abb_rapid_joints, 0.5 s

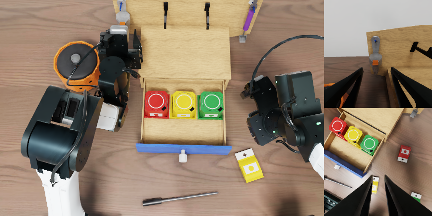R joints 13 69 50 -46 -8 -15, 269 -169 153, 38 22 -90, 48 -88 -1, 25. L joints -16 120 47 67 -13 -2, 509 153 140, 99 -3 -11, -3 -100 1, 61. Camera 11 34 915, 35 2 -94, 1 -100 -2
T_ROB_R: MoveAbsJ [12.8,69.2,50.4,-46.0,-8.2,-15.1], vmax, fine, tool0;
T_ROB_R: g_MoveTo 24.6;
T_ROB_L: MoveAbsJ [-16.5,120.1,46.8,66.8,-13.3,-1.9], vmax, fine, tool0;
T_ROB_L: g_MoveTo 60.6;

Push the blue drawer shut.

T_ROB_R: MoveAbsJ [31.4,51.2,38.8,-50.0,5.5,11.0], vmax, fine, tool0;
T_ROB_R: g_MoveTo 17.0;
T_ROB_L: MoveAbsJ [-17.3,114.2,40.0,67.8,-14.8,-2.0], vmax, fine, tool0;
T_ROB_L: g_MoveTo 61.8;
